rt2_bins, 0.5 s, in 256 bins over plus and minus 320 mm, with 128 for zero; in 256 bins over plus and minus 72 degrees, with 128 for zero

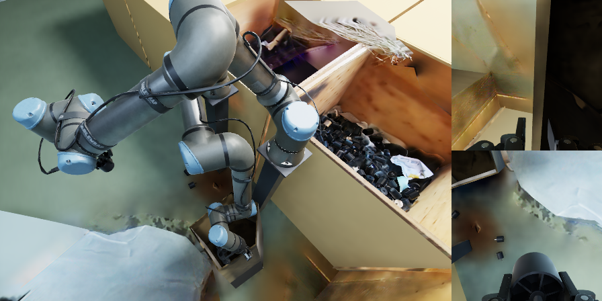R -590 162 963, 6 -6 -100, -97 23 -7, 47. L -309 -416 497, 29 -42 -86, 14 91 -40, 25. Camera -449 -400 1674, 31 38 -87, 78 -63 0

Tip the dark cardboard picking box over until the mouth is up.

0 128 128 128 128 128 128 235 128 116 124 131 128 128 185
